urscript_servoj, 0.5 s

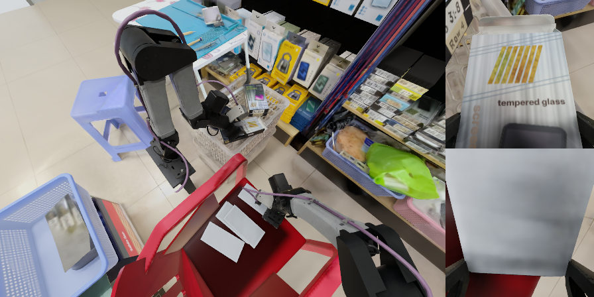R joints 62 157 100 -36 -1 -41, 203 -11 292, -3 -2 -100, 97 23 -3, 75. L joints -3 99 12 48 22 8, 306 321 471, 69 -42 -59, -42 -90 14, 80. Camera -20 62 1044, 30 36 -88, 76 -65 0
servoj([1.0873, 2.7327, 1.7458, -0.6200, -0.0122, -0.7210]) # right
rq_move(41) # right
servoj([-0.0496, 1.7356, 0.2048, 0.8374, 0.3921, 0.1344]) # left
rq_move(26) # left

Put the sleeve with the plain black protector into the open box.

servoj([1.0863, 2.4825, 1.5397, -0.6450, -0.0034, -0.6953]) # right
rq_move(53) # right
servoj([-0.0653, 1.2760, 0.3327, 0.2106, 0.4187, 0.1773]) # left
rq_move(38) # left
